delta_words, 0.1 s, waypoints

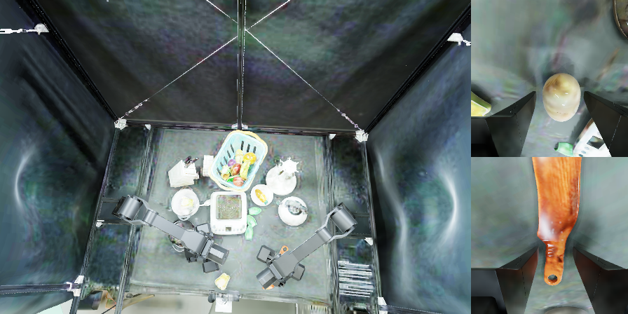R 173 1318 72, 6 99 13, -89 0 46, 44. L -109 1307 119, 14 99 3, -23 0 97, 62. Camera 1331, -1 93 38, 100 1 0

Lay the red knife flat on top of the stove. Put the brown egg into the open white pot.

R right 0 tipaway 0 close 38 L right 1 tipaway 0 close 36
